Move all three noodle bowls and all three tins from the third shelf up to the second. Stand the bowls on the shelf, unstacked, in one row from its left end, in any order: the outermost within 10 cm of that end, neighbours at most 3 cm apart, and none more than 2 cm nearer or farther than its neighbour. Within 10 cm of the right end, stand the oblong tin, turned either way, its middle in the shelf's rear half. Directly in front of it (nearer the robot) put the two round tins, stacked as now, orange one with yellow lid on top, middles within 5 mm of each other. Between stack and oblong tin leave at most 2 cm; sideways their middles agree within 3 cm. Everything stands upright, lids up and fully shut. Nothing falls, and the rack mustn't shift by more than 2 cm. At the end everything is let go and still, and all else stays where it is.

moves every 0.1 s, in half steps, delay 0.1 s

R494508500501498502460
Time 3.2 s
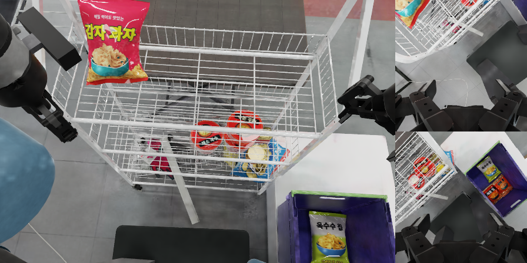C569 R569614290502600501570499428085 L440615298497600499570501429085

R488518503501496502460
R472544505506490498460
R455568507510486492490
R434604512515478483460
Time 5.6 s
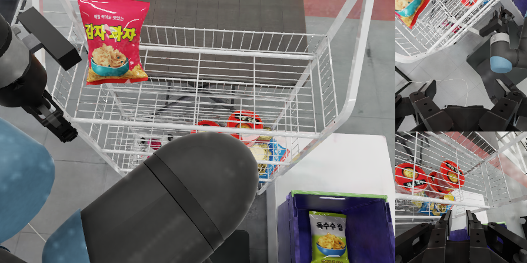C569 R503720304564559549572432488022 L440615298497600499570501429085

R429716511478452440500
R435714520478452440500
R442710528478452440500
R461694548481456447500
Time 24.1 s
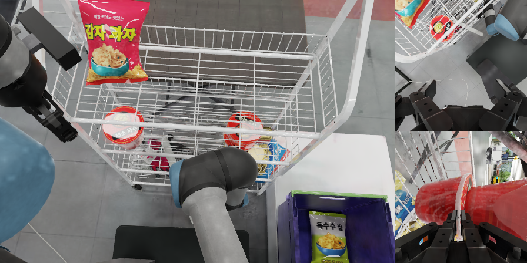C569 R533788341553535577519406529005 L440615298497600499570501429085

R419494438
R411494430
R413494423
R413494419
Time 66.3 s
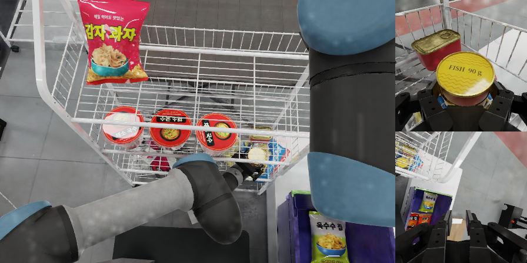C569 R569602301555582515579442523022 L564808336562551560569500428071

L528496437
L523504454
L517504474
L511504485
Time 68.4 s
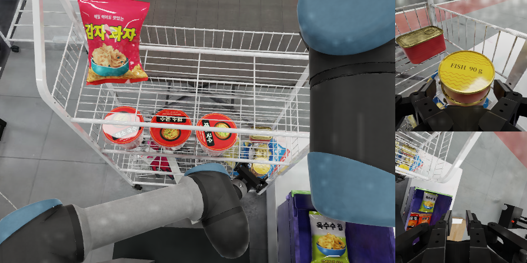C569 R569602301555582515579442523022 L566808326562551560569500428084

L450420462502500499500
L444410473503502497500
L444412512509506490500
L449418549515510483500
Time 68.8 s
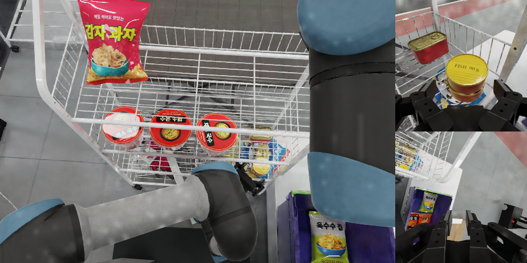C569 R569602301555582515579442523022 L561800321563550560569500428084

L451436593518514480500
L453452625520516479500
L463478644515518483500
L471502654511520489500
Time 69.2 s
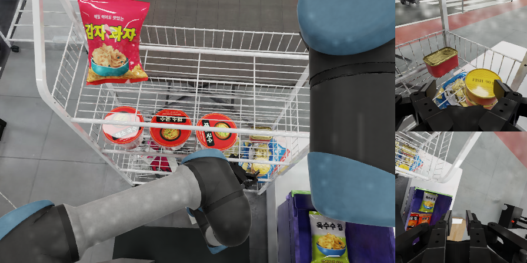C569 R569602301555582515579442523022 L555792330569542559565499424084

L493536647502522499500
L509562641495524509500
L526576617490524517500
L536580595487522520500
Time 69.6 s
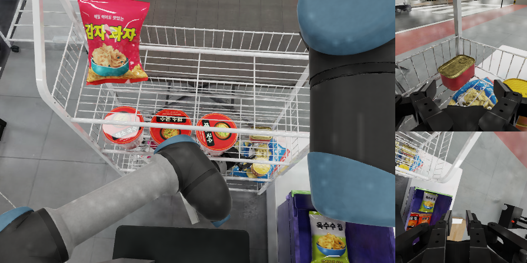C569 R569602301555582515579442523022 L554795347575539554558500419084

L534568568489516520500
L530554548490512517500
L518536529492506512500
L511522517495504509500
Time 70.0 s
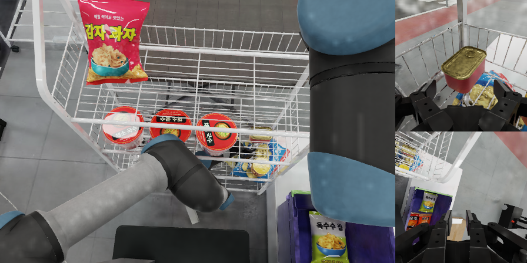C569 R569602301555582515579442523022 L558803357575548546552500415084

L504512509
L500508504
L499504503
hold
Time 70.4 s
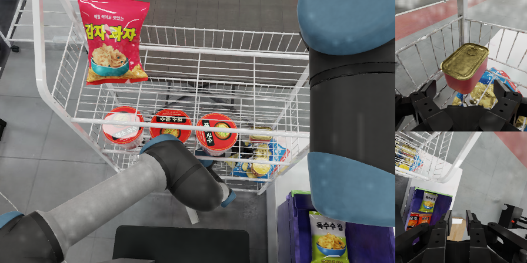C569 R569602301555582515579442523022 L559805358574550544551500414084

hold
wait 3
L507500508501502497500
L516502513501504497500
L535506523499506498500
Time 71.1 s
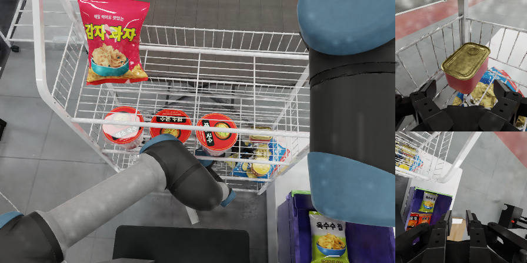C569 R569602301555582515579442523022 L559805359574550544551500414084

L548508528500506500500
L551508529
L547508526
L541506520
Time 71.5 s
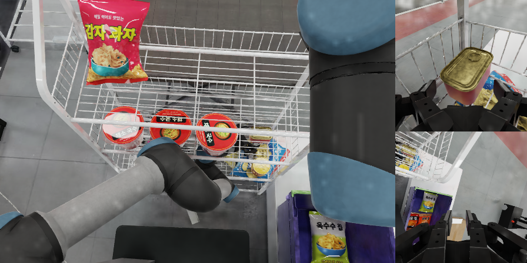C569 R569602301555582515579442523022 L564806362576550542549500413084

L534506514
L525506507
L517504504
L511504500
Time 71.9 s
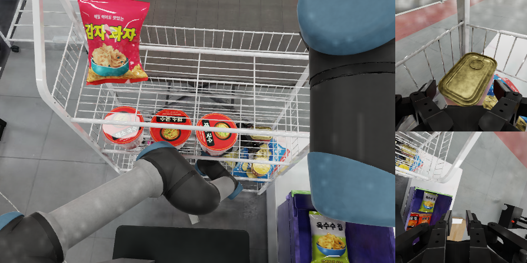C569 R569602301555582515579442523022 L568806364576550542548500412084

L506502498
L505502496
L503502497
L503502497
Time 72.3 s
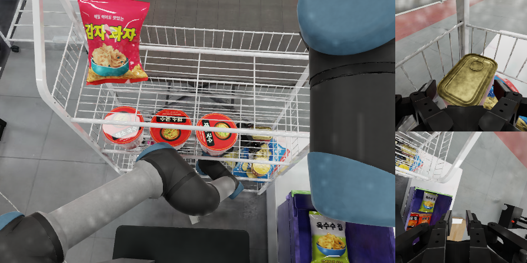C569 R569602301555582515579442523022 L569806365576550542548500412084

hold
hold
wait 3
L497498499500500500460
L497498499500500500460
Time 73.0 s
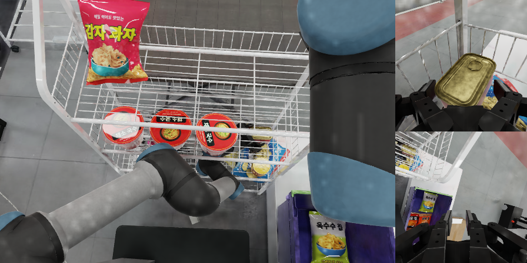C569 R569602301555582515579442523022 L569807364576550542548500412084

L496498495500500500460
L496496495
L495490493501500497460
L494488490499500498460
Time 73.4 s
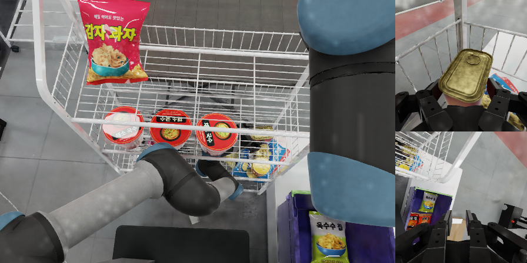C569 R569602301555582515579442523022 L568807363576550542548500412064

L492484490499500498460
L494478490500500500460
L495476493502500499460
L497476497
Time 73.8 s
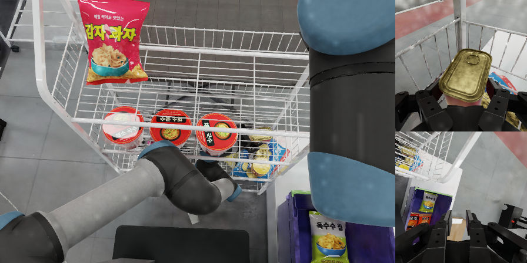C569 R569602301555582515579442523022 L567806362576551542548500412064

L500480500
L501484502
L503486503
L506488504
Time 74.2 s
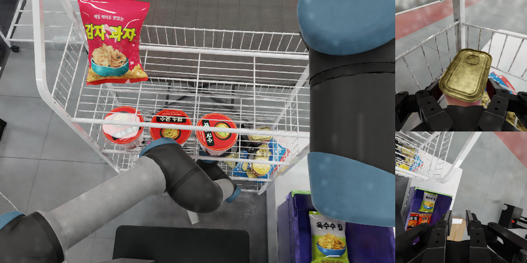C569 R569602301555582515579442523022 L566805361575551542548500413064

L506490504
L506490504
L506490504
L506492504
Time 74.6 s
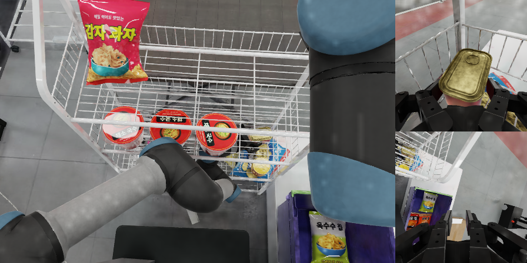C569 R569602301555582515579442523022 L566805361576550542548500413064

L503496503
hold
hold
hold
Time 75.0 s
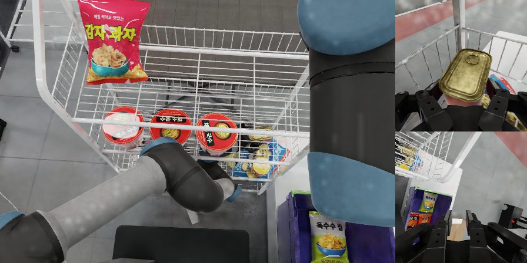C569 R569602301555582515579442523022 L567804362576550542548500412064

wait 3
L489502494
L480500487499498498490
L455496469501494497490
L432488454502490495490
L404490427503484492490
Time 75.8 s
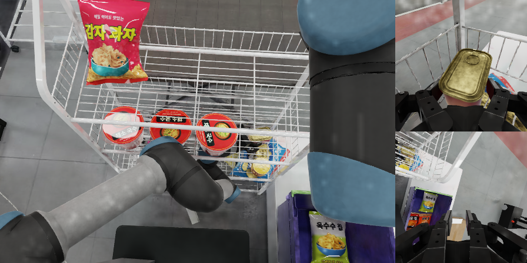C569 R569602301555582515579442523022 L564804360576549543549500413064

L380492402503480492490
L363490380504480494490
L353486370502480495490
L366476364501486497490
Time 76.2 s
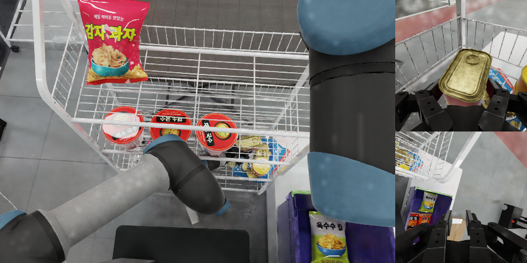C569 R569602301555582515579442523022 L551804349574547549555500417064

L383466364499492498490
L420450366498500501490
L452438366497506503490
L497418363497512503490
